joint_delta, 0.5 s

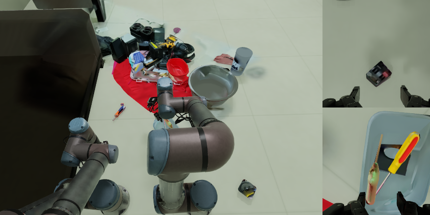R joints 96 -83 121 -128 -90 325, 452 -46 86, 0 0 -100, -64 77 0, 56. L joints 88 -115 152 -126 -90 -12, 244 325 59, 0 0 -100, -15 99 0, 71. Camera -135 -47 1066, 56 2 -83, 1 -100 -2

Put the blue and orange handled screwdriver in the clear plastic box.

R504500494506498490499 L500500500500500500501
